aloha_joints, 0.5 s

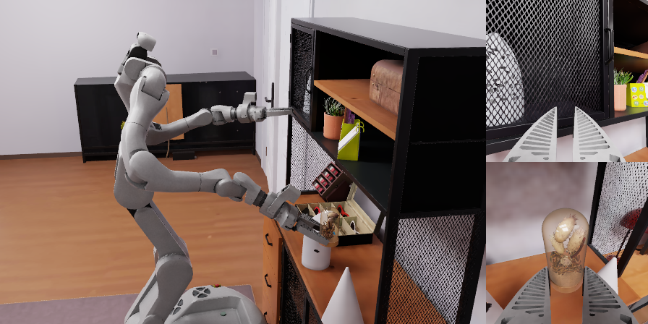R joints -102 -46 8 -112 60 -13 -35, 392 -522 246, 80 -36 -47, -41 -91 0, 62. L joints 85 11 -6 -125 -16 15 -25, 474 126 517, 87 -47 11, -48 -88 1, 28. Base. Camera -206 -1864 1039, 21 91 -34, 97 -23 0
[1.481, 0.196, -0.097, -2.181, -0.286, 0.255, -0.444, 0.24, -1.780, -0.811, 0.147, -1.955, 1.052, -0.223, -0.609, 0.52, 0.000, 0.000, 0.000]

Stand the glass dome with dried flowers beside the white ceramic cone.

[1.481, 0.196, -0.097, -2.181, -0.286, 0.255, -0.444, 0.25, -1.723, -0.743, 0.083, -1.886, 0.984, -0.194, -0.617, 0.18, 0.000, 0.000, 0.000]
